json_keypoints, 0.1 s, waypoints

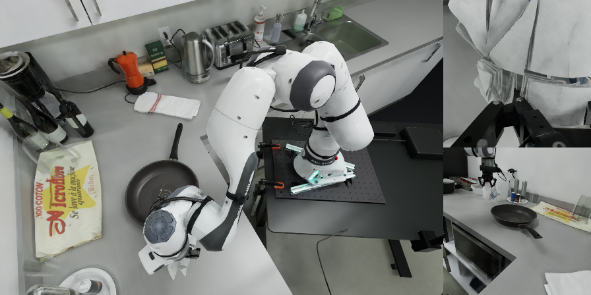R 497 396 368, -1 0 -100, -100 8 1, 45. Camera 359 527 1218, 3 -56 -83, -100 -5 0
{"arm": {"points": [497.5, 395.8, 488.0, 529.1, 393.1, 367.8, 464.4, 398.4, 368.2]}}

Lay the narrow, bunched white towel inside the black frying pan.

{"arm": {"points": [538.4, 328.8, 486.2, 550.8, 327.7, 366.2, 525.7, 329.9, 366.2]}}
